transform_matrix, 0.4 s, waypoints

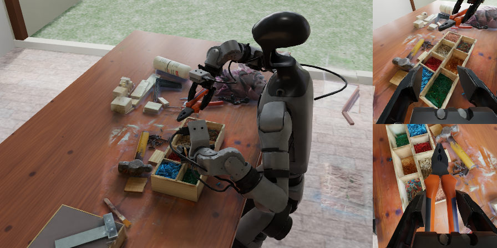R 276 -55 134, 19 63 -76, 96 -27 1, 47. L 210 182 151, 54 -72 -43, -81 -58 -5, 59. Camera -68 951 837, 28 -75 -59, -94 -35 0
right matrix: 0.199 0.962 0.185 0.276 0.729 -0.272 0.628 -0.055 0.655 0.010 -0.756 0.134; gripper: 0.047
left matrix: 0.218 -0.811 0.543 0.210 -0.378 -0.583 -0.719 0.182 0.900 -0.049 -0.434 0.151; gripper: 0.059

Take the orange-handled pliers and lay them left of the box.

right matrix: -0.104 0.989 -0.103 0.257 0.758 0.146 0.636 0.020 0.644 -0.012 -0.765 0.132; gripper: 0.001
left matrix: 0.113 -0.981 0.159 0.243 -0.564 -0.194 -0.803 0.110 0.818 0.001 -0.575 0.151; gripper: 0.058
